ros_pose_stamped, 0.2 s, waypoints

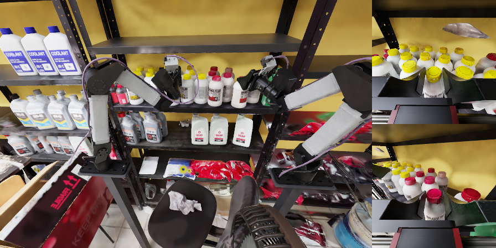R 370 -209 153, 81 52 26, 54 -84 0, 47. L 388 154 156, 95 22 23, 22 -98 1, 47. Camera -416 -8 443, 80 9 -59, 9 -100 -3
right_pose: {position: {x: 0.3699, y: -0.2093, z: 0.1534}, orientation: {x: -0.583, y: -0.170, z: -0.762, w: 0.226}}
right_gripper: {position: 0.0471}
left_pose: {position: {x: 0.3880, y: 0.1543, z: 0.1563}, orientation: {x: -0.617, y: -0.074, z: -0.779, w: 0.082}}
left_gripper: {position: 0.0474}

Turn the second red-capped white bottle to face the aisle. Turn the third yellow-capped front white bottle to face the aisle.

right_pose: {position: {x: 0.3648, y: -0.2125, z: 0.1850}, orientation: {x: -0.545, y: -0.165, z: -0.790, w: 0.227}}
right_gripper: {position: 0.0329}
left_pose: {position: {x: 0.3856, y: 0.1542, z: 0.1864}, orientation: {x: -0.594, y: -0.090, z: -0.798, w: 0.051}}
left_gripper: {position: 0.0326}
